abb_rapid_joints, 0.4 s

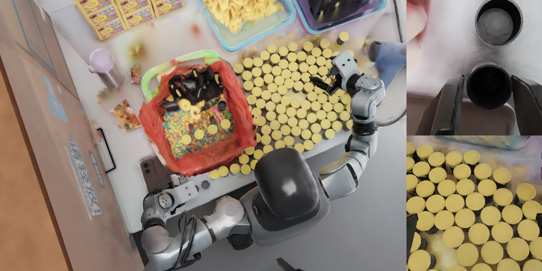R joints -30 -44 -30 -20 -10 77 80, 303 -270 170, 71 34 -62, 38 -92 -8, 82. L joints -84 118 -126 -19 -21 -18 -34, 105 242 32, 4 -41 -91, -100 -6 -1, 32. Camera 84 178 1325, 13 -5 -99, -34 -94 0
T_ROB_R: MoveAbsJ [-29.5,-44.3,-30.0,-20.4,-9.8,77.4,79.8], vmax, fine, tool0;
T_ROB_R: g_MoveTo 81.8;
T_ROB_L: MoveAbsJ [-83.6,118.4,-126.4,-19.1,-20.7,-17.7,-34.0], vmax, fine, tool0;
T_ROB_L: g_MoveTo 32.2;

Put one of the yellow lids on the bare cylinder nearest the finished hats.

T_ROB_L: MoveAbsJ [-83.4,118.3,-127.1,-18.8,-21.0,-18.0,-33.8], vmax, fine, tool0;
T_ROB_L: g_MoveTo 45.6;
